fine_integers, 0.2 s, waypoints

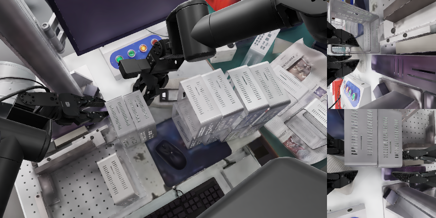R 499 -44 67, 4 46 -89, 100 -7 0, 35. L 510 73 86, -5 -70 -71, 100 -7 0, 34. Camera 157 50 811, 33 -19 -93, -49 -87 0
49914,-4363,6679,-20317,-18857,-5015,3489,51003,7256,8600,18320,17097,-7563,3401

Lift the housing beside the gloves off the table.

50011,-4112,6187,-20276,-18892,-5060,3371,51002,8274,9769,18328,17063,-7620,3430
